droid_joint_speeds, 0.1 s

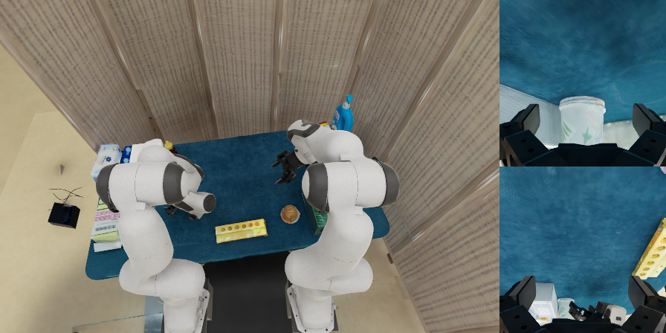R joints -8 8 5 -134 49 122 0, 472 -143 163, -8 66 -75, -99 -12 0, 85. L joints -8 15 6 -153 108 136 -31, 417 355 47, 39 67 -63, -87 50 -1, 85. Camera -197 -31 1209, 56 0 -83, -3 -100 -3

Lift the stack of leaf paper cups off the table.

[0.02, -0.01, 0.01, -0.02, -0.02, 0.03, -0.01, 0.00, 0.03, 0.15, 0.06, 0.06, 0.33, -0.20, -0.13, 0.00]
